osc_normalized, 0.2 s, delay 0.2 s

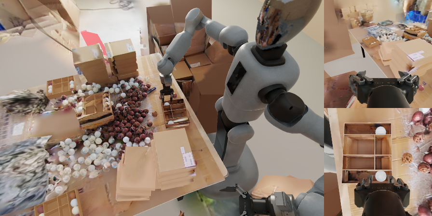R 347 -275 44, -1 19 -98, 100 -2 -1, 46. L 297 462 334, 75 -29 -59, -37 -93 -2, 102. Camera 528 584 1138, -10 -60 -80, -99 17 -1

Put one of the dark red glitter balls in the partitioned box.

[0.068, -0.248, 0.021, 0.093, -0.009, 0.026, -0.14, 0.000, 0.000, 0.000, 0.000, 0.000, 0.000, -1.00]
